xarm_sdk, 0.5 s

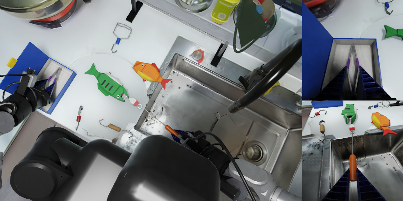R 217 -21 225, 17 83 -53, 98 -20 1, 16. L 166 488 230, 77 4 -64, 3 -100 -2, 30. Camera 116 23 1203, 17 9 -98, 47 -88 0
right.set_servo_cartesian([217.4, -21.4, 225.1, 179.3, -57.9, 79.2])
right.set_gripper_position(130)
left.set_servo_cartesian([166.2, 487.7, 229.7, -177.8, -50.4, 0.2])
left.set_gripper_position(246)

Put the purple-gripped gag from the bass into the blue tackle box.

right.set_servo_cartesian([217.4, -21.5, 225.1, 179.3, -57.9, 79.2])
right.set_gripper_position(0)
left.set_servo_cartesian([166.4, 486.5, 215.6, -178.4, -50.5, 1.3])
left.set_gripper_position(0)
